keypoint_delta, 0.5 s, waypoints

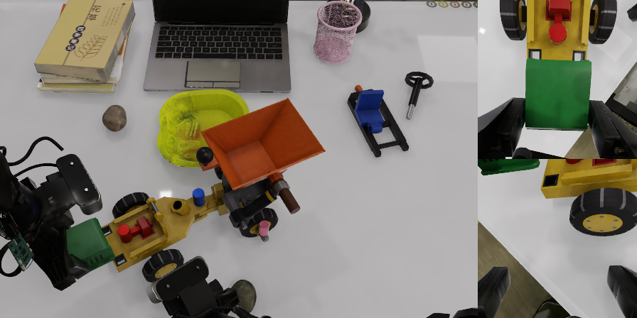R -107 690 202, -63 67 40, 72 30 62, 89. L -231 616 273, 18 98 9, 51 -1 -86, 54. Camera 726, 0 83 56, 100 0 0

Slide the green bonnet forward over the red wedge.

R503501515494462560518464544 L501501501479502541520499471
